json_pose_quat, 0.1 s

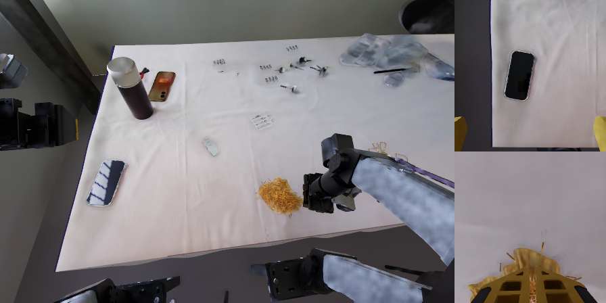R 184 -283 38, 1 0 -100, -96 28 -1, 1. L 278 281 312, 44 0 -90, 1 -100 0, 93. Camera 57 3 584, 50 -11 -86, -12 -99 6
{"right": {"position": [0.184, -0.283, 0.038], "rotation": [0.004, -0.600, 0.800, -0.001], "gripper": 0.001}, "left": {"position": [0.278, 0.281, 0.312], "rotation": [0.000, -0.974, -0.005, -0.228], "gripper": 0.093}}

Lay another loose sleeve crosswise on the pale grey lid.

{"right": {"position": [0.230, -0.230, 0.058], "rotation": [0.001, -0.647, 0.762, 0.002], "gripper": 0.000}, "left": {"position": [0.277, 0.281, 0.312]}}
